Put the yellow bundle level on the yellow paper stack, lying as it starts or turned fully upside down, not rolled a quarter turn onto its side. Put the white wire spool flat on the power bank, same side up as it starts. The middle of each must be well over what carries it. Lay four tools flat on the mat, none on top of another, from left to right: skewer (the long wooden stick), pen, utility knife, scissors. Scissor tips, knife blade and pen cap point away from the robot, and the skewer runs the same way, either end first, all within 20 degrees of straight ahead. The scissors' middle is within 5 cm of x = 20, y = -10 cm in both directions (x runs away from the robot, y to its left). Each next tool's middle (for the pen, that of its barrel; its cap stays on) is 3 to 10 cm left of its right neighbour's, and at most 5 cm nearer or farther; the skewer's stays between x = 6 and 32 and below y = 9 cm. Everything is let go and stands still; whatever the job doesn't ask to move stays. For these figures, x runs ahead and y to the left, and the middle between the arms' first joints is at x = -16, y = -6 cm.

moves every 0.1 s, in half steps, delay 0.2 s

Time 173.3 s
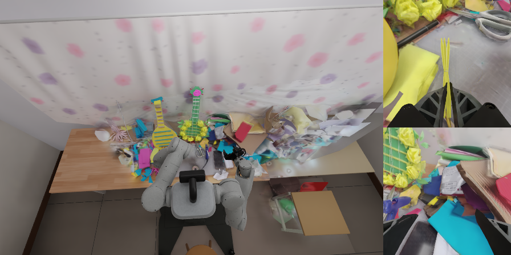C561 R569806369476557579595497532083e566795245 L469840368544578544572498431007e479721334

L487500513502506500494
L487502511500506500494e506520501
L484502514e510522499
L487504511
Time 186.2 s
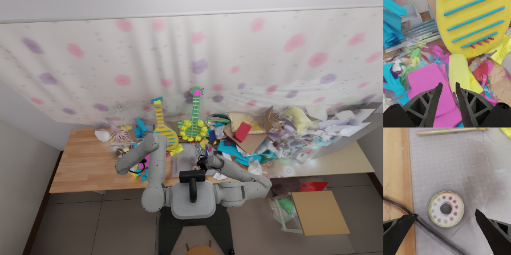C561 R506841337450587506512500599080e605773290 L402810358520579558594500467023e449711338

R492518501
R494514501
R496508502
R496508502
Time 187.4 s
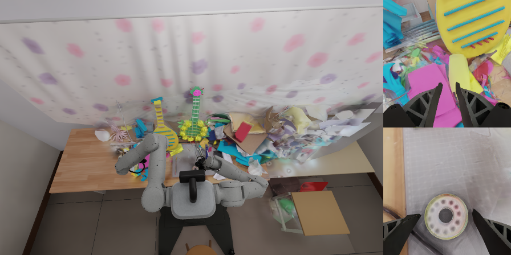C561 R503847337450587506512500599075e602777291 L402810358520579558594500467023e449711338

R500500500500500500460
R500500500500500500460
R500500500500500500460
R500500500500500500460
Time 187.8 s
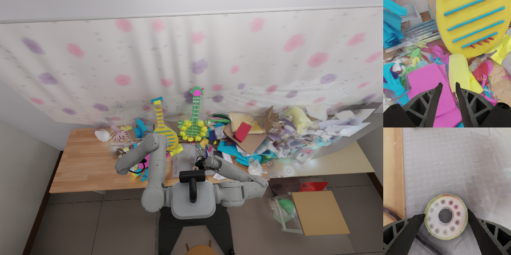C561 R503847337450587506512500599055e602777291 L402810358520579558594500467023e449711338

R500500500500500500460
R498500500500500500460
R500488500
R500476500
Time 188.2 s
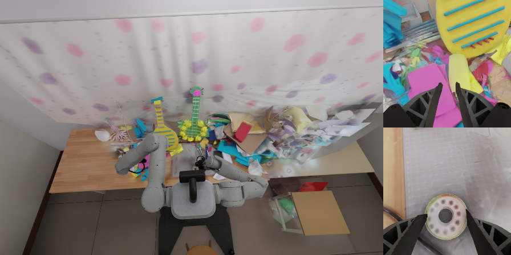C561 R503847337450587506512500599055e602777291 L402810358520579558594500467023e449711338

R500470502
R500468504
R500468502
R500468504
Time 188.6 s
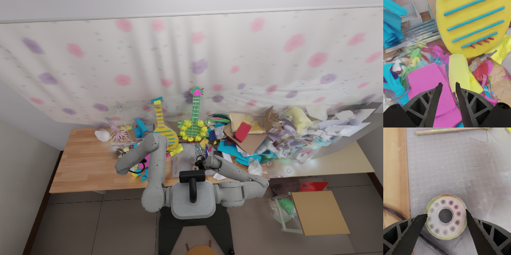C561 R503842337451587506512500599055e603776291 L402810358520579558594500467023e449711338

R500480502
R502492504
hold
hold
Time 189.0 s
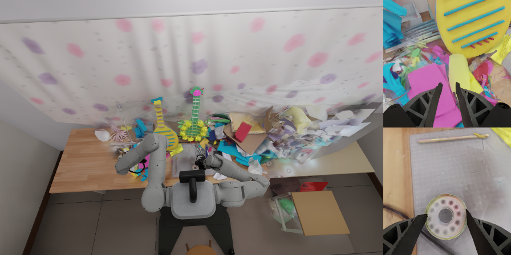C561 R503838337451587506512500599054e604774292 L402810358520579558594500467023e449711338

R502496496500496502490e506490505
R512488481496488502490e521464514
R528482463492482501490e538432522
R547472453488480503490e548404517
R562462448483488504490e552386500
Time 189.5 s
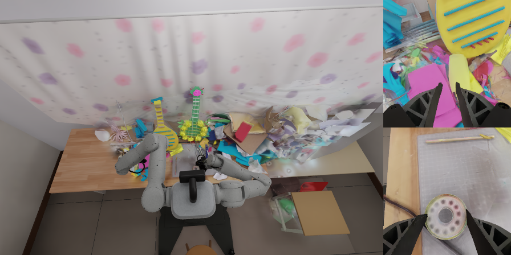C561 R505836333449586499505504600054e608766293 L402810358520579558594500467023e449711338

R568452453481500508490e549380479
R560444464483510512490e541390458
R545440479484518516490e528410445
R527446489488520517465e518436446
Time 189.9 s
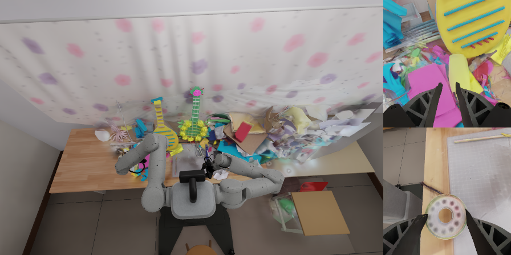C561 R517826323442581486502518598036e616747291 L402810358520579558594500467023e449711338

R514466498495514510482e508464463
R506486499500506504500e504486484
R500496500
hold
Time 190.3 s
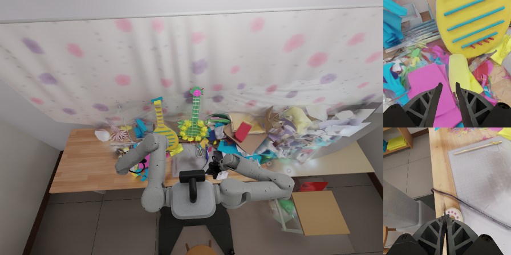C561 R521818321435575488510524597000e620736283 L402810358520579558594500467023e449711338

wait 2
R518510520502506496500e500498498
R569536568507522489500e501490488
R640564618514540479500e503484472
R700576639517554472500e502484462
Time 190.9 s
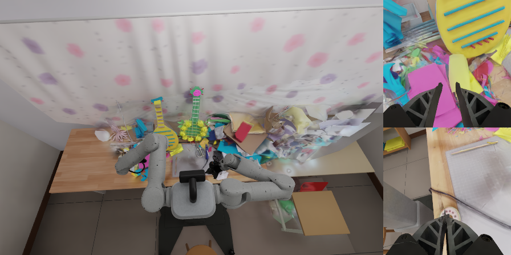C561 R526821327436577494516521596000e620735281 L402810358520579558594500467023e449711338

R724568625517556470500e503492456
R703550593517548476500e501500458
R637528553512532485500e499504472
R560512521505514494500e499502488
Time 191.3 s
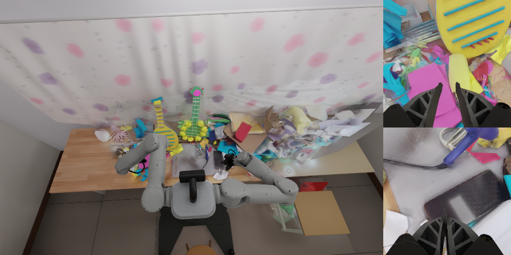C561 R567835351455586524552503585000e620733275 L402810358520579558594500467023e449711338

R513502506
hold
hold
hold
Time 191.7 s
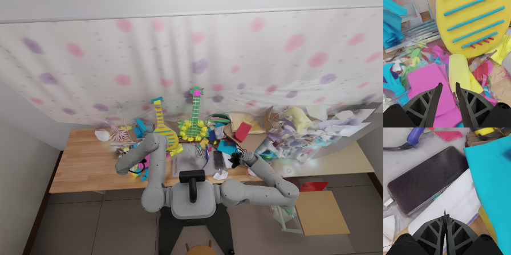C561 R574836354459586529557500582000e620733273 L402810358520579558594500467023e449711338

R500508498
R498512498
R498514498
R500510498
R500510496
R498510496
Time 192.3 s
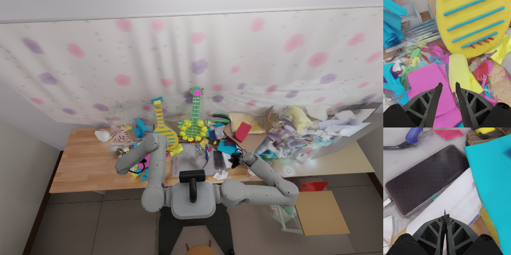C561 R574838354459586529557500582000e620733274 L402810358520579558594500467023e449711338

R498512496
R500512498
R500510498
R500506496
